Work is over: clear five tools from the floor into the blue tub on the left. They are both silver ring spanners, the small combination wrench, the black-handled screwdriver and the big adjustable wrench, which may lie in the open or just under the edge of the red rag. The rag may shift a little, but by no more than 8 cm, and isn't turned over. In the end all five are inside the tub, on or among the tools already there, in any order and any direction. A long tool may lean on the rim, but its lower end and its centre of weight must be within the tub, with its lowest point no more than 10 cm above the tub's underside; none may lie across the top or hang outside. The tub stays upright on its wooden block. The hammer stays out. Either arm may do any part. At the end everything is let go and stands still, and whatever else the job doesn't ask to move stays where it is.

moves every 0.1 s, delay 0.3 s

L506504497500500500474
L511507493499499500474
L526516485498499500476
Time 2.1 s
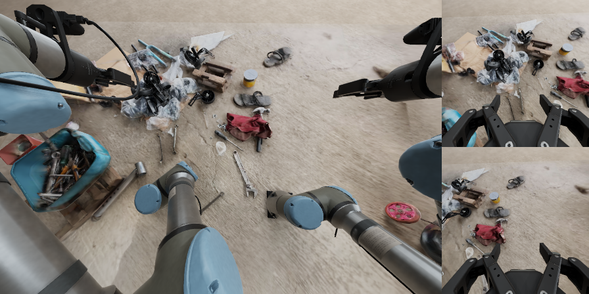C573 R598585316504587549600500493087 L414584331502587549600501493087

L536522479497498500492
L551532470496497500500
L556536466495495500500
L561539463493494500500
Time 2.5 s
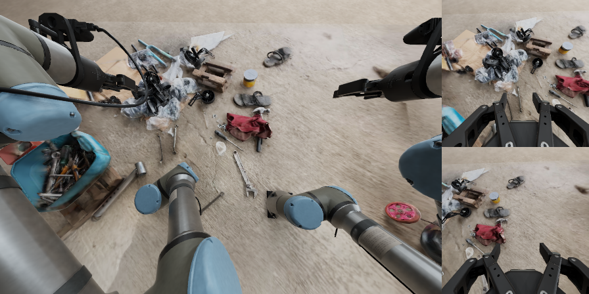C573 R598585316504587549600500493087 L421589327502588547600501494062

L561538464492493500500
L561538464491493500500
L561539464491493500500
L561540463491493499500
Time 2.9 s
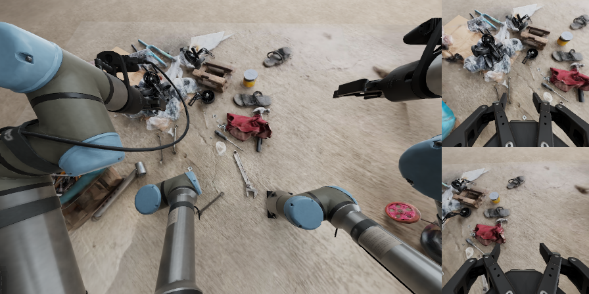C573 R598585316504587549600500493087 L442602314499592540600501502062

L561539463490492499500
L561539464490491498500
L561539464489491498500
L561540463490492498500
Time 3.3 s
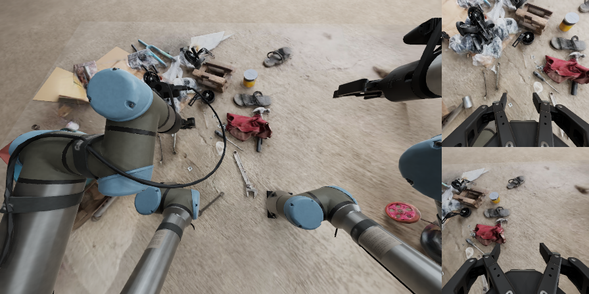C573 R598585316504587549600500493087 L464616301496595529599500511062

L562540463490492498500
L562540463491493498500
L562539463491493498500
L561539463492493498500
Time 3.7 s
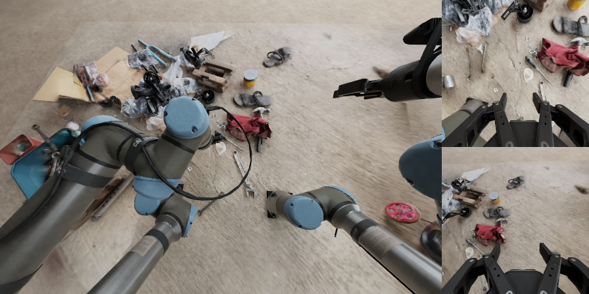C573 R598585316504587549600500493087 L485630287496599516598500521062

L562539463493493497500
L560541465494494497500
L559544465495496498500
L552552470496497499500
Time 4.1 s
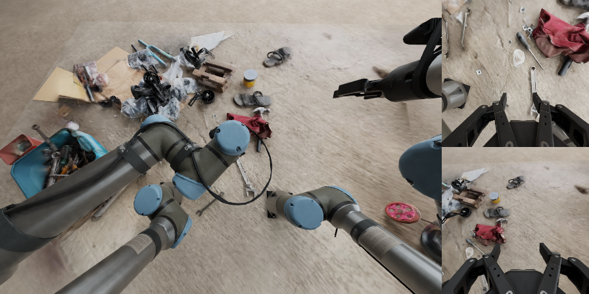C573 R598585316504587549600500493087 L507645274498600506595501530062

L545558473
L529557483
L518553488
L507538496
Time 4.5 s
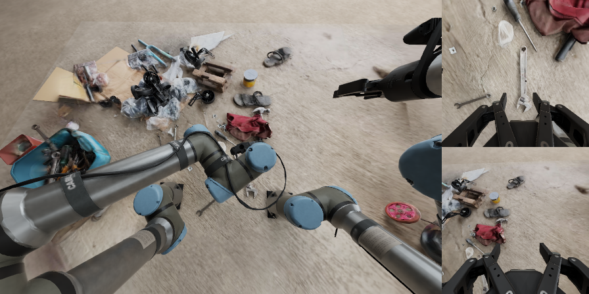C573 R598585316504587549600500493087 L526662263500600501594500534062

L504529497
L501516499
L501513498
L500506499
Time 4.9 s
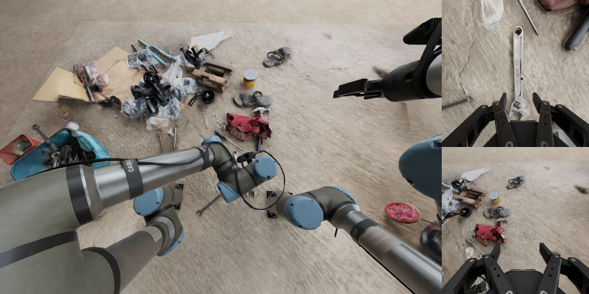C573 R598585316504587549600500493087 L531678260500600501594500534062

L500503499
hold
hold
hold
